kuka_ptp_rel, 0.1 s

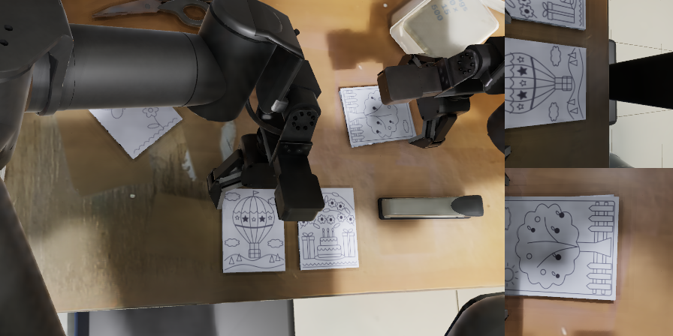R joints -54 -63 79 -120 12 50 69, 371 -264 10, 0 0 -100, 99 13 0, 105. L joints -73 23 -107 -95 5 -21 -78, 212 1 16, -55 1 -84, 2 100 0, 105. Camera 147 200 706, 17 -27 -95, -4 -96 27

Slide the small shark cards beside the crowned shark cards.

R: GRIP(106.5)
L: PTP_REL {A1 -0.11, A2 -0.17, A3 0.12, A4 0.68, A5 0.27, A6 -0.54, A7 -0.25}
L: GRIP(106.6)
